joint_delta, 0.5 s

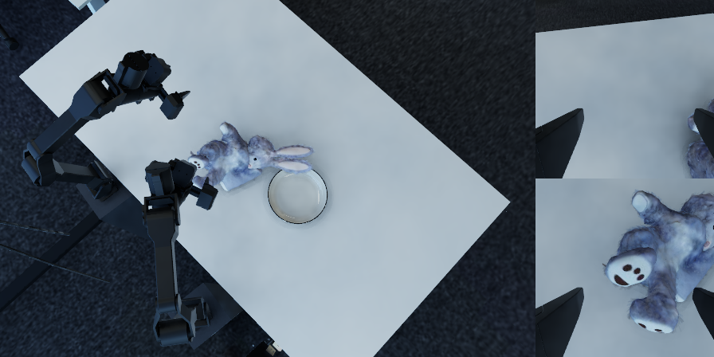R joints 59 82 79 -47 17 28, 239 49 188, 56 37 -74, 45 -89 -10, 86. L joints -1 75 91 -56 -1 1, 357 247 284, 76 0 -65, -2 -100 -2, 86. Camera 211 -323 1447, 14 18 -97, 78 -62 0

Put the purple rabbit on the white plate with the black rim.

R473565462621479487500
